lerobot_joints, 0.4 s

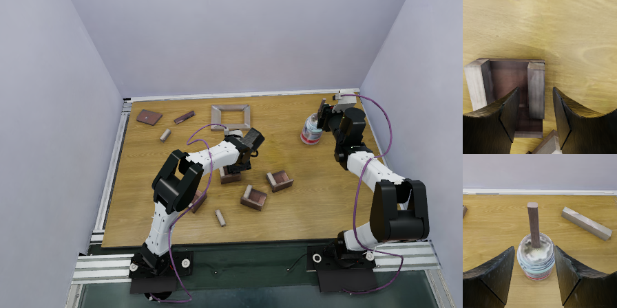R joints 0 83 48 26 -3 0, 461 -299 218, 98 4 -18, 4 -100 0, 46. L joints -45 121 88 -40 -24 -51, 351 32 32, 47 11 -88, 20 -98 -1, 38. Camera -171 49 970, 53 0 -85, -4 -100 -2
{"right_j1.pos": -0.1, "right_j2.pos": 83.2, "right_j3.pos": 48.0, "right_j4.pos": 25.9, "right_j5.pos": -2.8, "right_j6.pos": 0.4, "right_grip.pos": 56, "left_j1.pos": -44.9, "left_j2.pos": 121.1, "left_j3.pos": 87.9, "left_j4.pos": -40.0, "left_j5.pos": -24.4, "left_j6.pos": -51.1, "left_grip.pos": 46}

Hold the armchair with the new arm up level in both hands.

{"right_j1.pos": -0.1, "right_j2.pos": 83.2, "right_j3.pos": 48.0, "right_j4.pos": 25.9, "right_j5.pos": -2.8, "right_j6.pos": 0.4, "right_grip.pos": 56, "left_j1.pos": -44.8, "left_j2.pos": 121.2, "left_j3.pos": 88.0, "left_j4.pos": -40.2, "left_j5.pos": -24.1, "left_j6.pos": -51.2, "left_grip.pos": 49}
